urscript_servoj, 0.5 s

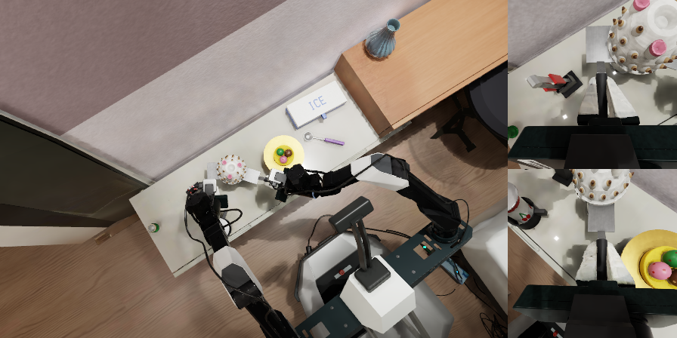R joints 51 121 -90 -18 -23 -15, 442 67 106, 61 46 -64, 59 -81 -1, 16. L joints -4 104 -89 5 -18 24, 531 244 111, 55 -36 -76, -55 -83 0, 16. Camera 350 197 1418, 12 -8 -99, -59 -81 0
servoj([0.8911, 2.1098, -1.5701, -0.3111, -0.4076, -0.2552]) # right
rq_move(215) # right
servoj([-0.0741, 1.8069, -1.5520, 0.0866, -0.3099, 0.4235]) # left
rq_move(215) # left

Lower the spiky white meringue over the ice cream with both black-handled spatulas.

servoj([0.9369, 2.0463, -1.6509, -0.1669, -0.4479, -0.2451]) # right
rq_move(255) # right
servoj([-0.0848, 1.7494, -1.6693, 0.2596, -0.2951, 0.4130]) # left
rq_move(255) # left
